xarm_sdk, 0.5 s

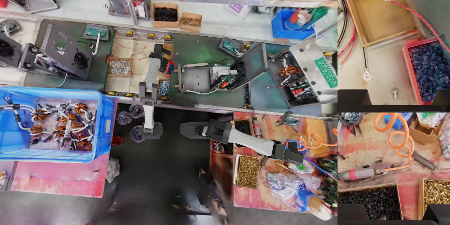R -92 -500 219, -6 -62 -78, -100 4 5, 30. L 490 113 49, 32 -23 -92, -45 -89 7, 33. Camera 40 84 898, 12 -4 -99, 0 -100 4
right.set_servo_cartesian([-91.8, -500.2, 218.6, 176.6, -38.4, -90.4])
right.set_gripper_position(347)
left.set_servo_cartesian([490.0, 112.7, 49.4, 175.6, -22.9, -25.1])
left.set_gripper_position(384)

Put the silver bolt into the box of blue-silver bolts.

right.set_servo_cartesian([-91.5, -500.3, 218.6, 176.6, -38.4, -90.4])
right.set_gripper_position(345)
left.set_servo_cartesian([493.4, 111.5, 50.8, 176.1, -23.5, -25.5])
left.set_gripper_position(406)
